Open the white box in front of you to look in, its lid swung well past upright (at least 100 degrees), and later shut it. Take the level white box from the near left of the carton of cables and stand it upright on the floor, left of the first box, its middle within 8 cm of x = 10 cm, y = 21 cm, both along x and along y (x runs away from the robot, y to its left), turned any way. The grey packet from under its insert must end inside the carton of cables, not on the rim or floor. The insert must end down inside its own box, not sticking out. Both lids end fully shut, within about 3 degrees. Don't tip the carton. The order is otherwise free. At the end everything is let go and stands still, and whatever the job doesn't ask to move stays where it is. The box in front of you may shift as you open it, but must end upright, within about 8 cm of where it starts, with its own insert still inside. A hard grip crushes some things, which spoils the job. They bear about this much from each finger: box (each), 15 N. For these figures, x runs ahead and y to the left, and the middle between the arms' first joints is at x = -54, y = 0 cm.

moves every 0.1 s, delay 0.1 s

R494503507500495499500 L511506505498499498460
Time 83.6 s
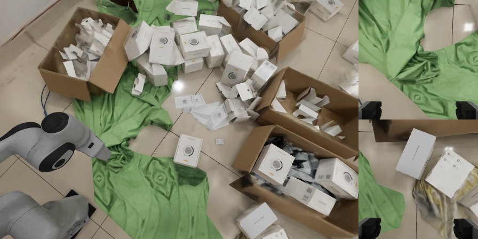C571 R575697185501600501584500445079e511612088 L412701290499600496584499446079e352611199

R489506514501491498500 L523511510497497496460
R485509520501489498500 L532516515495496494460
R486509519501488498500 L533516516495496494480
R486508519501488498500 L530514515496496494500
R485507520501489498500 L530514514496497494500
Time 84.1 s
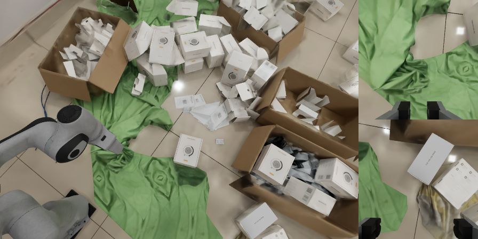C571 R568701193504600503593497463079e514611091 L425708297508599489587488452019e360607212

R485508519501489498500 L531514514495496494500
R486508520501488498500 L532515515495496494500
R492504512500493499500 L519509510498498496500
R492505512500494499500 L519509508498498496500
R490505515500491498500 L523509510497497495500
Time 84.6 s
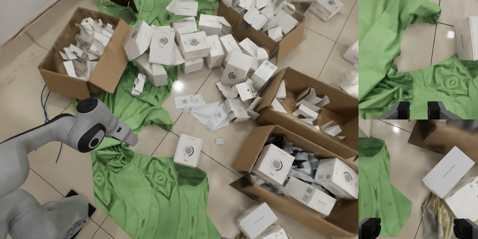C571 R562704201506600505598495480079e518609095 L437714302517597484588478458019e370606227

R484508520501488497500 L533516515495497494500
R491506513501493498500 L521512511497498497500
R493505511501493499500 L518508510497498496500
R490505514500490498500 L522508510497497494500
R484508521500488498500 L533516515495496493500
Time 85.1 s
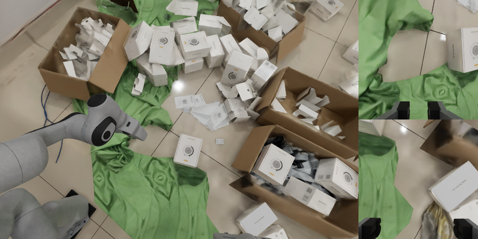C571 R555707208509599507600491498079e520608100 L450719307526594479588468465019e378608236

R491506514500494499500 L522513511497498497500
R494505512501494499500 L519508510498498496500
R490505514501490498500 L523507510497497495500
R484508520501488497500 L531516514495496494500
R491506513500493498500 L521514510497498497500
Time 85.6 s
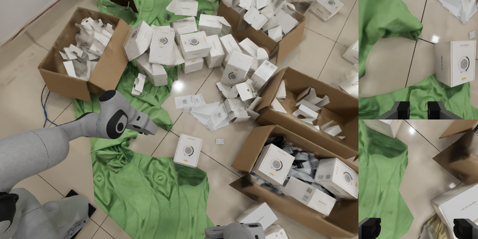C571 R548710216511599510598488515079e522606107 L463726313535590475587459473019e388612246

R493504512501494499500 L519509510498498496500
R490505515501490498500 L523507510497497495500
R484509521501488498500 L533515515495496493500
R491507514500494499500 L521513510497498496500
R493504512500493499500 L518509510498498496500
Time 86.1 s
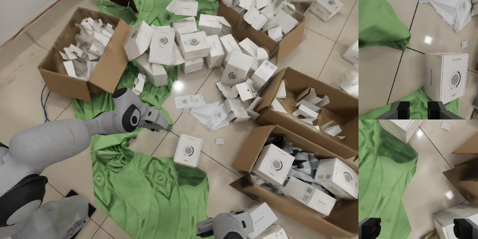C571 R543714224511599513595486529079e524606115 L474733319543586472585451479019e397619255

R490504515501490498500 L523508511497497495500
R483508520501488498500 L533515515495496494500
R491507513500493498500 L521514510497498496500
R492505513500493498500 L518508509497498496500
R489505516501490498500 L523507510496497495500
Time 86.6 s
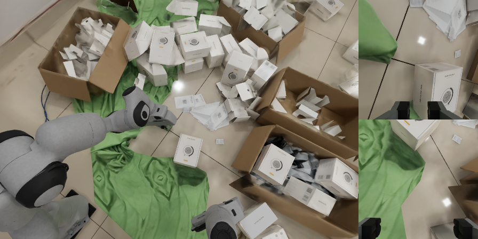C571 R538715230513598515588482545079e526606123 L484737324550581470582444486019e404627264

R484509521501489498500 L530514514496497494500
R484511524501487498500 L526516513497497495500
R482509526501484497500 L520509510497497496500
R486507518501489498500 L511503506498498497500
R486508518501490498500 L505502503
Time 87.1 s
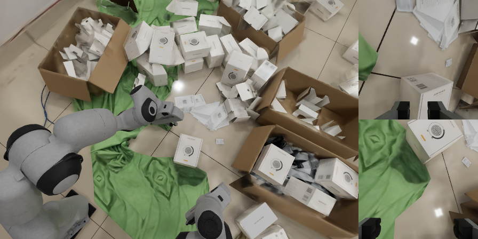C571 R529720241512597520574478564079e527608133 L496742329558575468578437493019e408633269

R484508522501486497500
R485508519500490498500
R487509520500490498500
R486507522501485497500
R485507519501489498500
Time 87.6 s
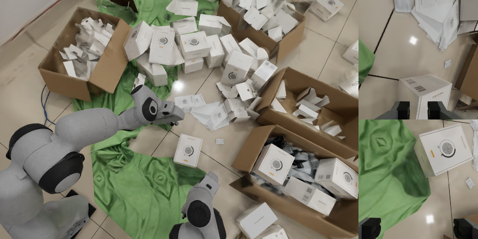C571 R521723251512596524555473579079e528611143 L496742329558575468577437494019e408634270

R486510520501490498500
R487507520501487497500
R486507518501490499500
R489507516500492499500
R492504513501492498500
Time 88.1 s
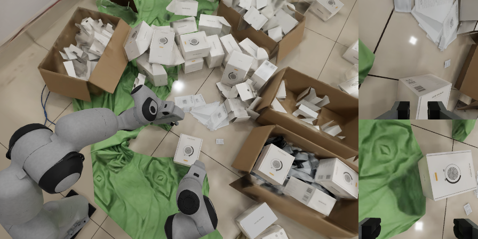C571 R514727260510596527539471587079e529615152 L496742329558575468577437494019e408634270

R490505513501493498500
R491506511500494499500
R495504509500495499500
R498501505
R497501504500498500500
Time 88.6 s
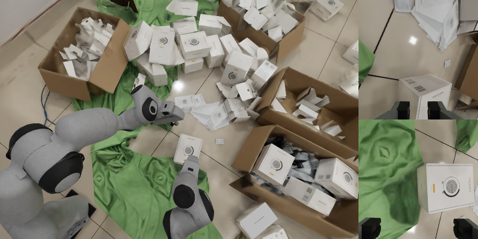C571 R510729264509595529530470591079e529617157 L496742329558575468577437494019e408634270

R496502505500497500500
R495503507501497499500
R496504507501497499500
R496503505500497499500
R498502503
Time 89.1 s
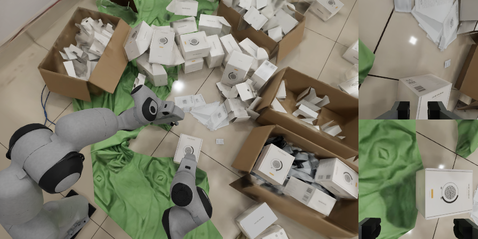C571 R508730266508595530524469592079e529618158 L496742329558575468577437494019e408634270

R500500502
hold
hold
R496514499501500500500 L511510497
R491528497502500500500 L523519494
R488538496504500500500 L526523492
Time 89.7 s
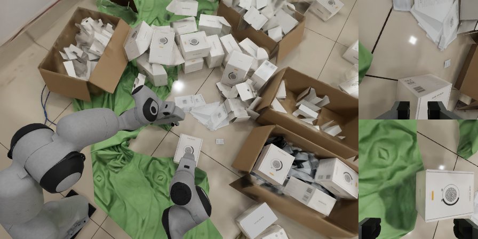C571 R506735266508595530524468592079e528620161 L500746328558574467577437493019e410636271

R490536497504500499500 L521519493
R492531498504501499500 L514513495
R493521499 L509509497
R495519501 L509510496
R499517503502500499500 L508509496
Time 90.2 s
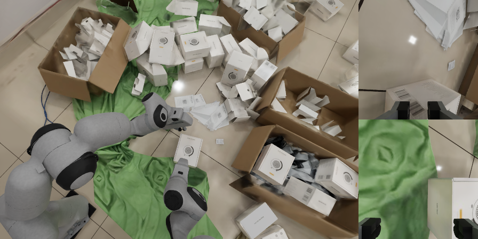C571 R502750264509594534524465590079e523627170 L507753325558574468577437494019e415643273

R497520502 L508510495
R496518501 L507509496
R498510502 L505505497
R500507503 L503503498
R501508503 L502503497
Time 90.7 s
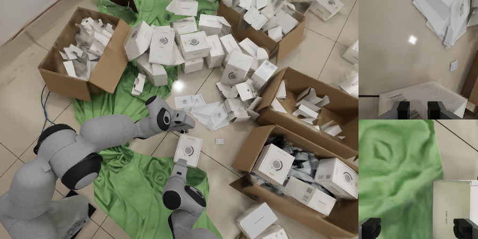C571 R501757265510593535524463590079e521631174 L510757323558574467577437494019e417646273

R501508504 L502503496
R501507504 L502503496
R500507503 L502504497
R500508503 L501504497
R500505502 L501502498
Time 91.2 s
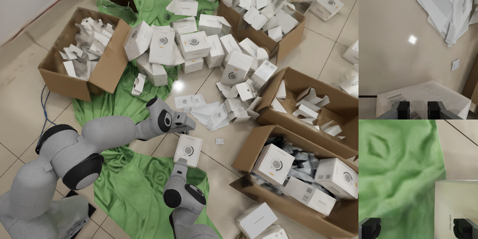C571 R502761266510593535524463590079e520633176 L511759321558574468577437494019e418647273

R500502501
hold
hold
hold
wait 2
R500500501
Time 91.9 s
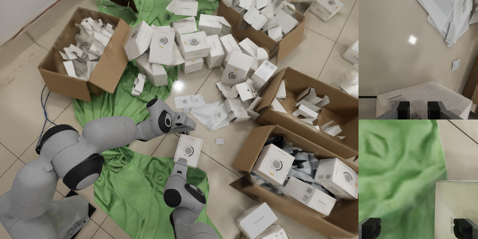C571 R502761266510593536524463590079e520634176 L511759321558575468577437494019e418647273

R501500503
R501500504
R501500505
R501501504
R501501505
R500500500
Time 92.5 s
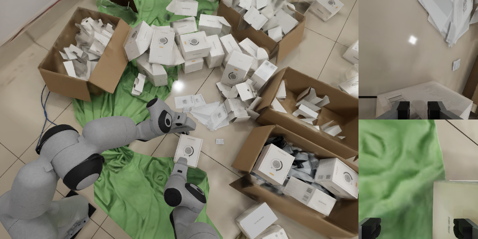C571 R502761267510593536524463590079e520634176 L511759321558575468577437494019e418647273

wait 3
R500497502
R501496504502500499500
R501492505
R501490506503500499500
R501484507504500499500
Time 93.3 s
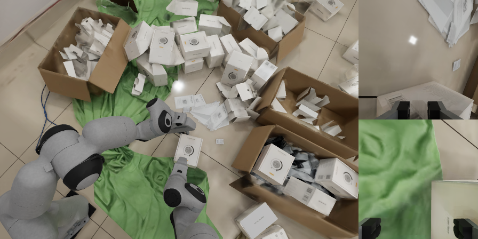C571 R502759268510592538524461589079e519633175 L511759321558575468577437494019e418647273

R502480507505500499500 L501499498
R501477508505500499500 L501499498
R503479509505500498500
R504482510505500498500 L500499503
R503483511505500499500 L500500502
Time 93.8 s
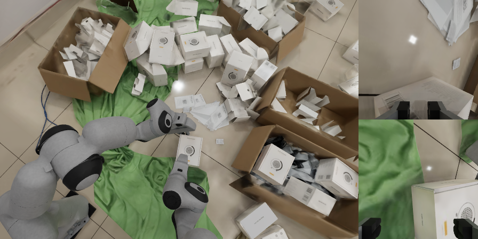C571 R503748272513588546522452585078e518629172 L511759320558575468577437494019e418647272

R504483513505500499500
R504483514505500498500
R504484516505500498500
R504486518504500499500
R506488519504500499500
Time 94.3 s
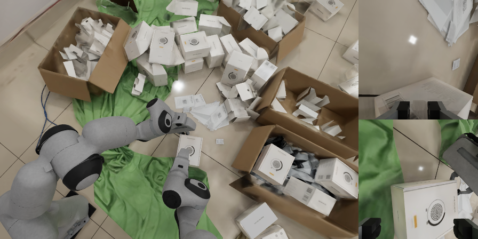C571 R505739280514583554521445580078e517629171 L511759321558575468577437494019e418647273

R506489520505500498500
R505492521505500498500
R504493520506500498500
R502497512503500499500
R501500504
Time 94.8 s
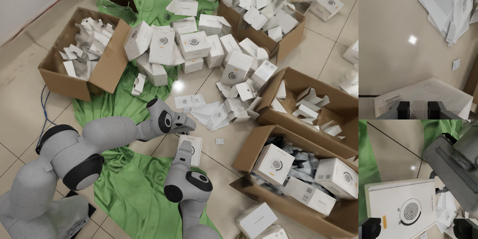C571 R508734289517578560520437575078e516630172 L511759321558575468577437494019e418647273

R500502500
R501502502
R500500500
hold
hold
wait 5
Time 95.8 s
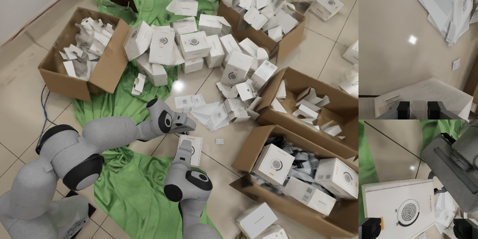C571 R508734289517578560520438576078e516630172 L511759321558575468577437494019e418647273

R498508489497499501500 L499500500500498500500
R496516479494498502500 L499500500500495500500
R495521471491497502500 L499500499500494500500
R495519472491497502500 L498499498500496500500
R495518473492498502500 L498498499500497500500
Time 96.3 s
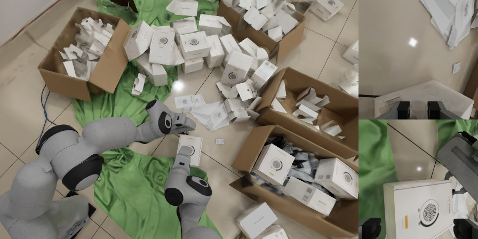C571 R506742279513585552518447583078e518629172 L511759321560575471578437498019e418646272

R494519472492498502500
R494519472491497503500
R496518475492497503500
R499510485495499501500
R499511494497500501500
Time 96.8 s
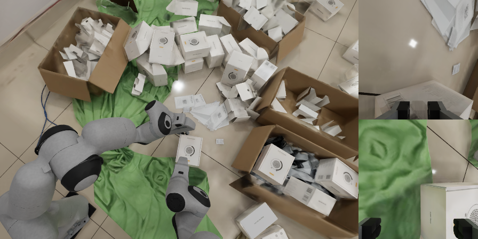C571 R504751266508591540517459590078e522629171 L511759321560575472578437499019e418646272

R497514498
R499518498498499501500
R500515499
R500507501
R500505503
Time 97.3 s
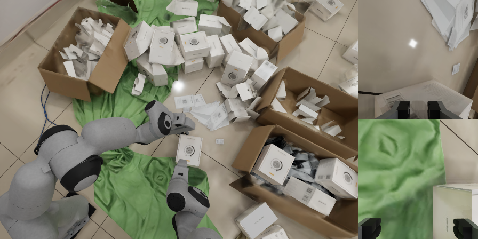C571 R503757264507593537516462591078e522631174 L511759321560575472578437500019e418645272

R500506504
R500508505
R501508504
R501508504
R500507504
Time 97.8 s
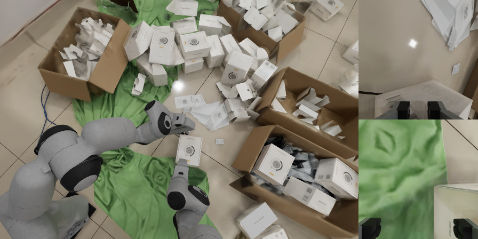C571 R503760266507593537516462591078e521633176 L511759321560575472578437500019e418645272

R499504503
R500501502
hold
hold
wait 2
R500500502
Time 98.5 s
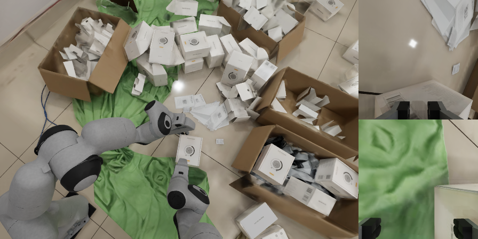C571 R503761266507592538516462591078e521634177 L511759321560575472578437500019e418645272

R500500503
R500500504
R500501504
R501501503
R501501504
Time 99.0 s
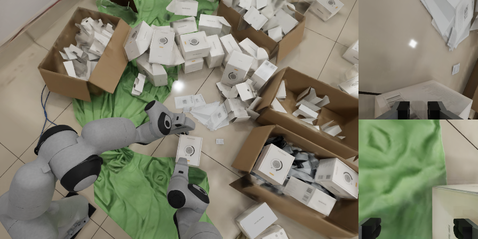C571 R503761267507592538516461591078e521635177 L511759321560575473578437499019e418645272

R501501503
R501500503
R501500502
R501500502
R501500502
R501500502
R501500502
R501500502
R501497503
R501493503
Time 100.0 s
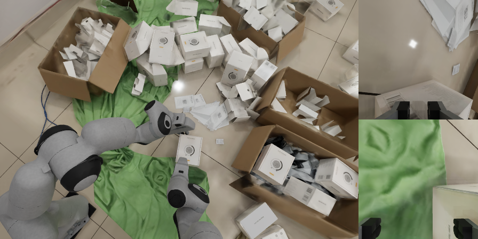C571 R503761268507592538516462591078e521634177 L511759321560575473578437499019e418645272

R501488504502500499500
R501484504503500499500
R501481506504500499500 L501500498
R501480506504500499500
R503478508505500499500
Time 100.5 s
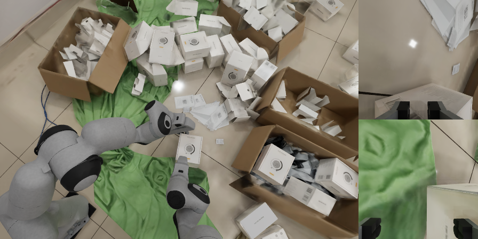C571 R504753269508590542515457589078e521631174 L511759321560575473578437500019e418645272

R502479509505500499500
R503479512505500499500
R503480513505500499500
R503480516506500499500
R504481516506500499500 L501500498
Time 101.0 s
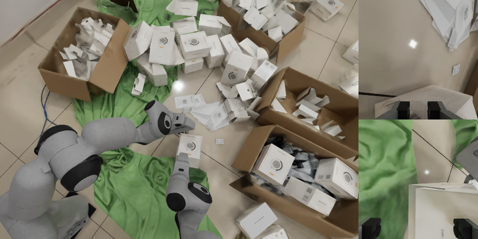C571 R504742274509586550515449585078e520628170 L510759321560575473578437500019e418645272

R504483517505500499500 L501500498
R505484517505500499500 L501499498
R505485518505501499500 L501499498
R505486519505501499500 L501499498
R504489518505500498500
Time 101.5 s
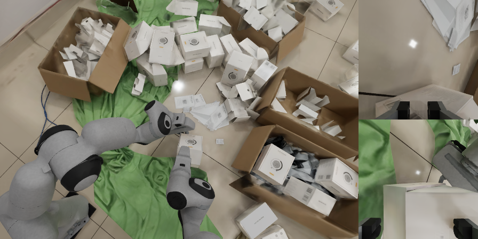C571 R506733283510581558514441579078e519627169 L511759321560575473578437500019e418646272

R504492518505500498500
R502498511
R501501504
R501504499
R501503498
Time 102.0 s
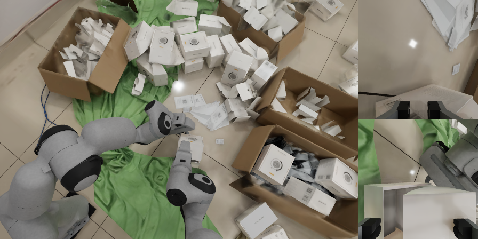C571 R506730287511578562513437577078e518628170 L511759321560575473578437500019e418645272

R500500500
hold
hold
hold
hold
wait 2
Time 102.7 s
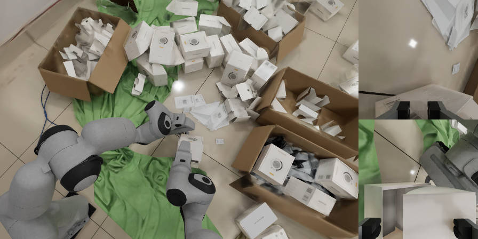C571 R506729287511578562513437577078e518628170 L511759320560575472578437499019e418645272

hold
R501497505
R503493511501500500500
R504489515
R503490515
R502491513501500500500 L487494505
R502490513502500500500 L476487508
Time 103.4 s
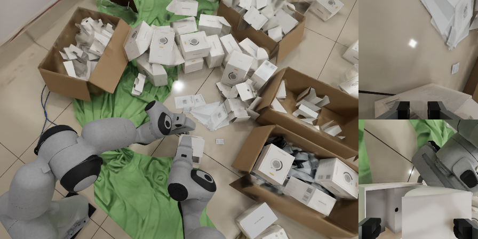C571 R508725293511577563513436576078e520628171 L510758321560575473578437500019e416643271

R502492510 L467481509
R502493508502500499500 L467481506
R501494506 L468485504
R500496504 L481491502
R500495505501500500490 L479491500
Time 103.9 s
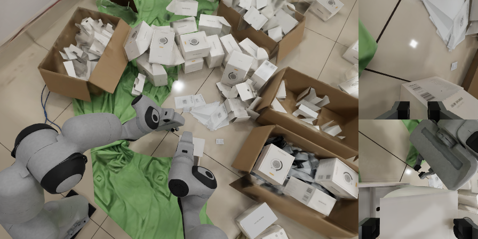C571 R509722297512575565513434574078e521629172 L494749324560575472578437500019e408634270

R501494507502500500490 L475490499
R502492510 L464485499
R501494507502500500505 L476488500
R502495508502500500489 L479491499501501500500
R502494511502500500489 L477491499502503501500
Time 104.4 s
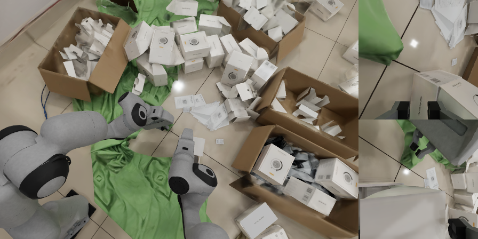C571 R509719300512574566513432573060e521630173 L483744323560575472578437499019e401627266

R502493514503499499500 L466485500502504501500
R501495509502499500507 L476488501
R502495513501500500490 L480490502503508500540
R504493520500500500490 L478489502506515501540
R505492526500500500487 L475484504506518502540
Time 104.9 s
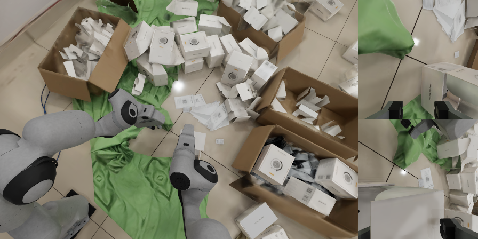C571 R511717307512572568512431571038e522633175 L470738324555578469577439484055e396622263

R503495524 L479484505506517502523
R502496521500500500487 L488491504506517503512
R502496520 L489492505507517502500
R501497512 L487489506507517502500
R500498504 L486488506506517502500
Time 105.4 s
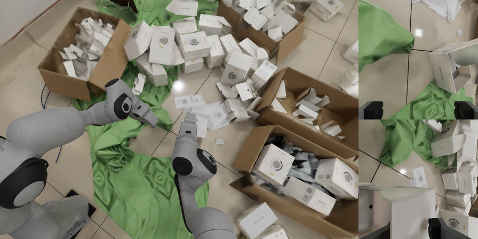C571 R512715317512572568513431571025e525638180 L461731326541584463570446453076e392619260

L487490505506517502500
R500498499 L489492505505515502500
L492494504504510501500
L494494503503508501500
L494495503503508500500
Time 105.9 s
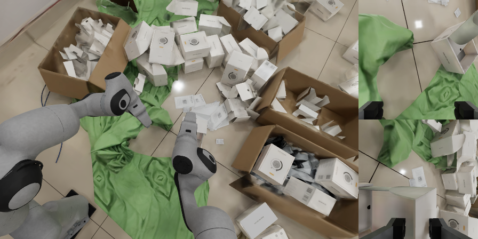C571 R512715317512572568513431571025e526639180 L456727327529588462558453433076e391618259

L494495503503508501500
L495495504503508501500
L497498502502505500500
L497498502502504500500
L495497502502506500500
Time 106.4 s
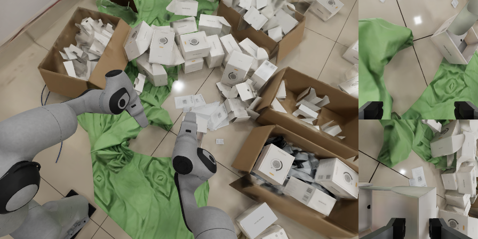C571 R512715317512572568513431571025e526639180 L454725328523590463550456425076e390617258

L496496503502505500500
L499498502
hold
hold
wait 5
R497502488500500500514
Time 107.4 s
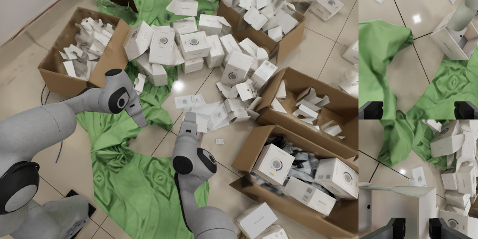C571 R512715317512572568513431571025e525637179 L453724328522591464547458422076e390617258

R495504475500500500514
R494506466500500500507
R495507466
R494513469498500500539
R494518469496500501539
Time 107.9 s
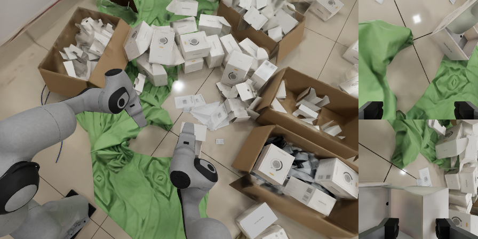C571 R510718302512573568512431571052e522631174 L453725329522591464547457422076e390617258

R495521471495500501525
R496521473495500501500
R495522473496500501500
R494521473497500500500
R497513482
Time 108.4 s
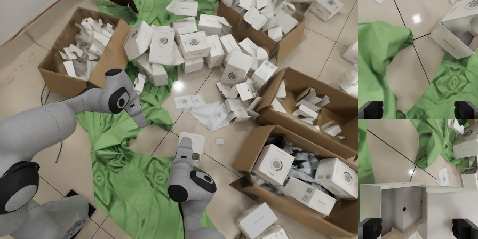C571 R507729288511578562514437577076e519628170 L453724329522591464547457422076e390617258

R497514484499500500500
R497519482498500501500
R497519483
R496519487498500500500
R497521487498499500500
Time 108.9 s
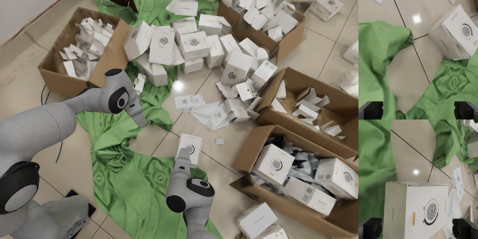C571 R505737279511580559514440579076e514628170 L453724329522591464547457422076e390617258

R497520488
R498521492497500501500
R498522495497500500500
R497532491495500501500
R497531493494500501500
